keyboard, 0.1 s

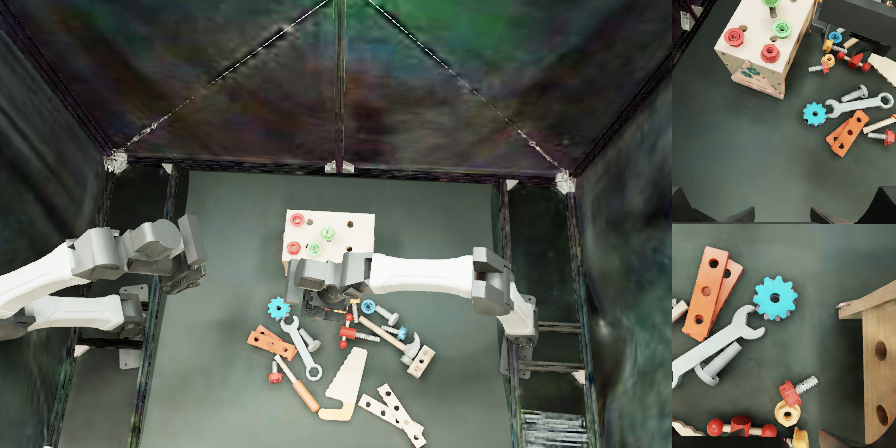R -7 1260 321, -33 94 4, 9 -2 100, 65. L -304 1123 347, 55 81 18, 31 0 -95, 48. Camera 1347, 0 93 38, 100 0 0

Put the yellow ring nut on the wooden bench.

R> d6 f2 l1
